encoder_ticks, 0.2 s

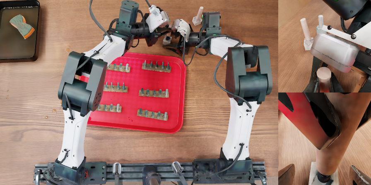R joints 3 135 84 -1 -55 -50, 500 -95 28, 31 83 -46, 94 -33 4, 64. L joints -22 136 95 9 48 25, 502 -85 103, 25 -90 -35, -96 -27 0, 13. Camera 20 34 891, 29 -1 -96, -3 -100 0
2084,3590,3001,2034,1418,1478,64,1802,3593,3125,2153,2592,2337,13

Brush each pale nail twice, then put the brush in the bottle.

2080,3587,2997,2039,1416,1480,65,1801,3606,3118,2155,2596,2340,0
